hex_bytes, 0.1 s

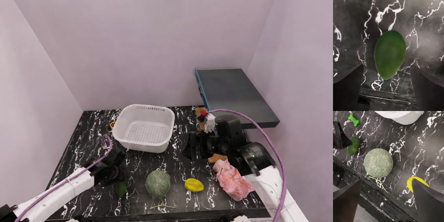R 83 549 304, -61 60 52, 79 40 46, 76. L -261 768 270, -11 92 37, 97 2 26, 69. Camera 856, -2 73 69, 100 3 0

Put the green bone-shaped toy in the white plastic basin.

8008008008008008001E48597F682384F80B73D2FC
